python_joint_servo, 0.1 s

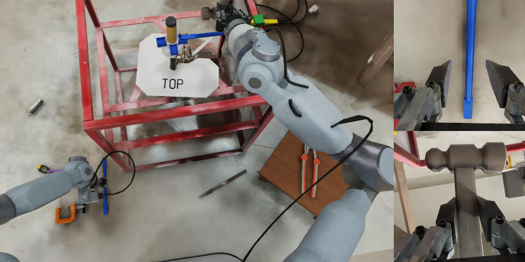R joints 20 41 -34 99 -73 30 -53, 727 -207 712, 94 7 -33, -5 100 8, 23. L joints -11 -43 100 -83 48 -26 28, 383 308 72, 0 -1 -100, 1 100 -1, 39. Camera 170 -26 1297, 32 -9 -94, -14 -99 5
right.servo_j([0.352, 0.711, -0.589, 1.725, -1.275, 0.530, -0.925])
right.gripper.move(0.023)
left.servo_j([-0.198, -0.743, 1.751, -1.443, 0.841, -0.449, 0.495])
left.gripper.move(0.039)

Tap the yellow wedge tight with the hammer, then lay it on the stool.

right.servo_j([0.374, 0.629, -0.569, 1.704, -1.193, 0.483, -0.877])
right.gripper.move(0.000)
